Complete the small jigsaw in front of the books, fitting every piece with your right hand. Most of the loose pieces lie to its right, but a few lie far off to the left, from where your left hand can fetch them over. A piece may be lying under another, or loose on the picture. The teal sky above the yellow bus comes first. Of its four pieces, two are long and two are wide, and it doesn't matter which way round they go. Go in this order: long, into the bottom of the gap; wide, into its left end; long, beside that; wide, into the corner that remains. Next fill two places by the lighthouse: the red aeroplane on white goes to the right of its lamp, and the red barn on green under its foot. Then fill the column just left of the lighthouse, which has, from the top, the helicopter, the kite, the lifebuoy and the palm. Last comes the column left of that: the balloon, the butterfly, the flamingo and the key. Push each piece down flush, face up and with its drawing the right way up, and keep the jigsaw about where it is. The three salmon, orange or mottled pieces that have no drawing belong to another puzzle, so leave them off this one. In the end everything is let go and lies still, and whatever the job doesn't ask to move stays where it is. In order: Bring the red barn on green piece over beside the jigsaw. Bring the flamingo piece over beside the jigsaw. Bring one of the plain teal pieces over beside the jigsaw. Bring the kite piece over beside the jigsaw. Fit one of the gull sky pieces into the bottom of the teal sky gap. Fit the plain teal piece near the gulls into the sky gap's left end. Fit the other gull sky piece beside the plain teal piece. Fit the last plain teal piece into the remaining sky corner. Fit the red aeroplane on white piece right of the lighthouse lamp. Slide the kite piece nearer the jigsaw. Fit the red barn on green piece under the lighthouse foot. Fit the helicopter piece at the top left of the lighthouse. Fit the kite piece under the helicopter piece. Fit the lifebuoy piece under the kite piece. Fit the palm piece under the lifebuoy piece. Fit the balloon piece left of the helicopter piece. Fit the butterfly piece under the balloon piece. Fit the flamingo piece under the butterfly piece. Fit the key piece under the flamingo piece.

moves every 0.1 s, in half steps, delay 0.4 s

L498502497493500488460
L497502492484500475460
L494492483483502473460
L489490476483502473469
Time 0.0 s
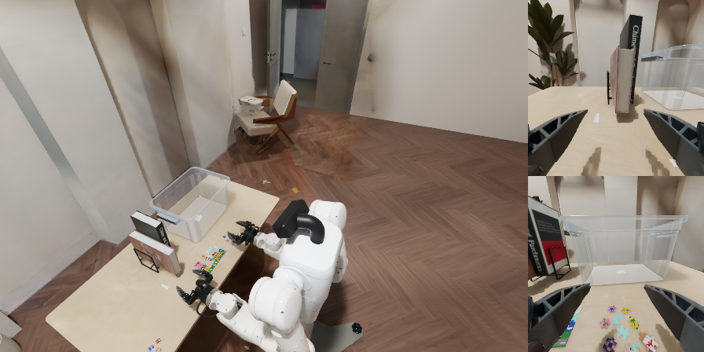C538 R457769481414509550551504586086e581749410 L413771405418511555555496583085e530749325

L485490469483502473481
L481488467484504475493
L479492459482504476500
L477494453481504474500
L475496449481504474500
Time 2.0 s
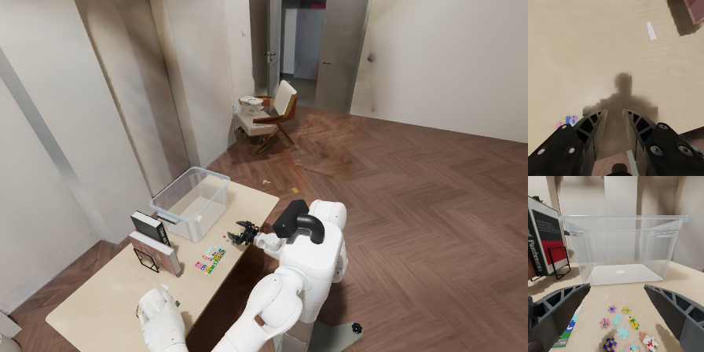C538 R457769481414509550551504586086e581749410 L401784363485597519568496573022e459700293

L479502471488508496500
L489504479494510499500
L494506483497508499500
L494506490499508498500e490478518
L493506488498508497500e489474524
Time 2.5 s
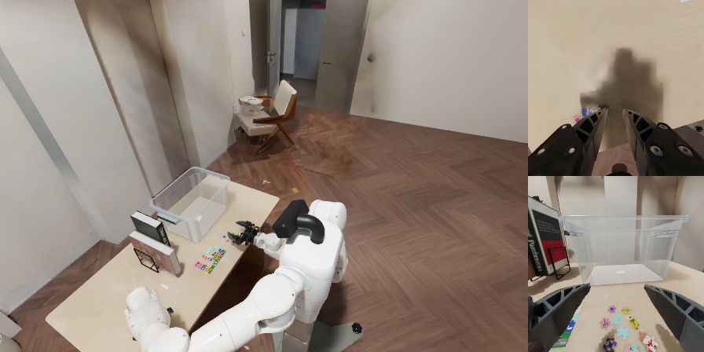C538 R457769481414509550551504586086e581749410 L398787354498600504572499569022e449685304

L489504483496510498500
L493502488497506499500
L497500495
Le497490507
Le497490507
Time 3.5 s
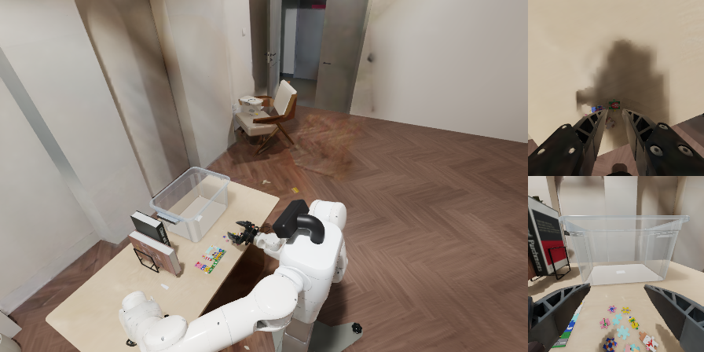C538 R457769481414509550551504586086e581749410 L396789349501600500579499562022e446680309

hold
Le494476516
Le487454536
L496498493e489452542
L496498490
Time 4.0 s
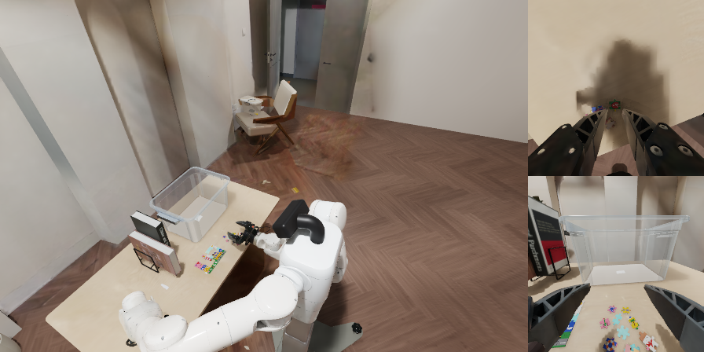C538 R457769481414509550551504586086e581749410 L396789349501600500579499562022e446679309

L492492503
L490488514505498504500
L494492513
L497496507
hold
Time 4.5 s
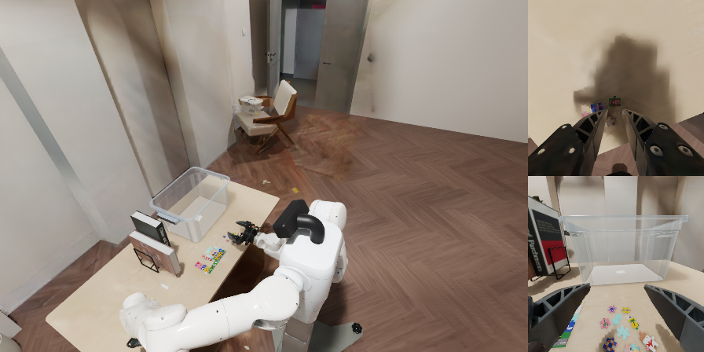C538 R457769481414509550551504586086e581749410 L397790348502600499579499561022e445675314

hold
hold
hold
hold
L501506502502500499500
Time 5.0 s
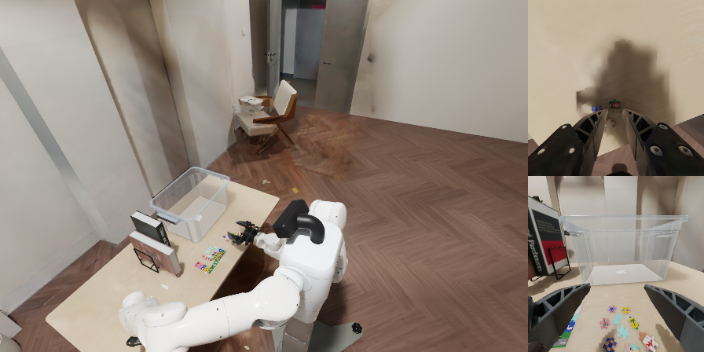C538 R457769481414509550551504586086e581749410 L396789349501600500579499562022e445673315

L501512502502498496500
L502512499
L502512499
L501514502e496498517
L502514499e495496518
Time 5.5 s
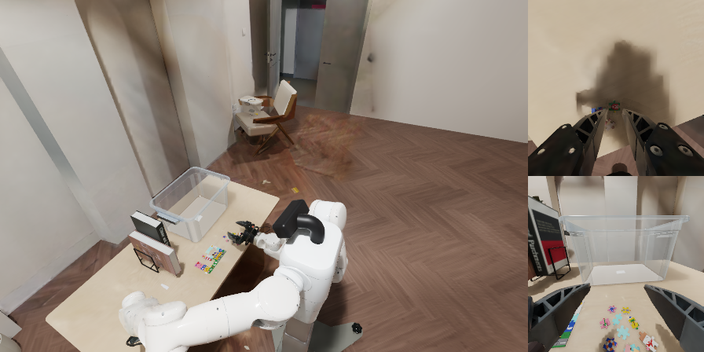C538 R457769481414509550551504586086e581749410 L396789350501600502579498562022e444673316

L498510494
L498508497
L502508499
L502504499
hold
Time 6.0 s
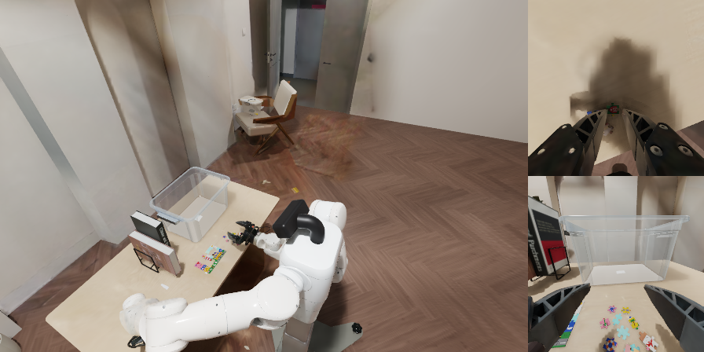C538 R457769481414509550551504586086e581749410 L396792350502600502578497562022e443673319

hold
hold
hold
L502504499
L502504499
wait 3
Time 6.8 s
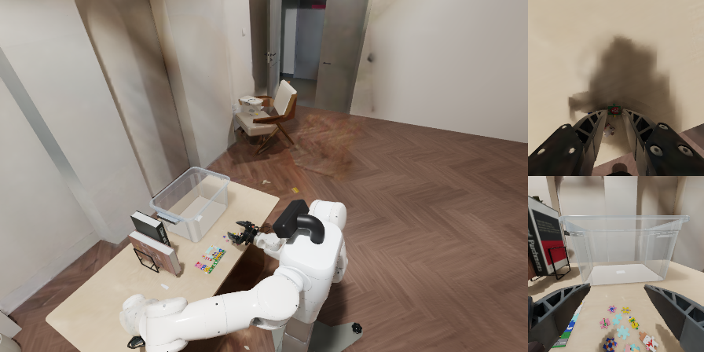C538 R457769481414509550551504586086e581749410 L396793349502600502578497562022e443674319

hold
hold
hold
L500500500500500500492
L500500500500500500492
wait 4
L500500500500500500507
